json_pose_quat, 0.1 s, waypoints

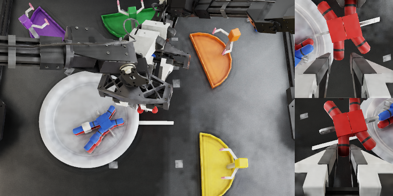R 78 -16 61, -93 18 -33, 24 96 -13, 14. L 25 15 104, -16 -10 -98, -24 -96 14, 23. Camera -160 2 802, 28 0 -96, 0 -100 0
{"right": {"position": [0.078, -0.016, 0.061], "rotation": [0.578, -0.137, -0.804, -0.016], "gripper": 0.014}, "left": {"position": [0.025, 0.015, 0.104], "rotation": [0.061, 0.988, -0.125, -0.071], "gripper": 0.023}}

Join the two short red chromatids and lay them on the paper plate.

{"right": {"position": [0.078, -0.018, 0.064], "rotation": [0.579, -0.133, -0.804, -0.019], "gripper": 0.000}, "left": {"position": [0.032, 0.023, 0.135], "rotation": [0.057, 0.988, -0.125, -0.072]}}
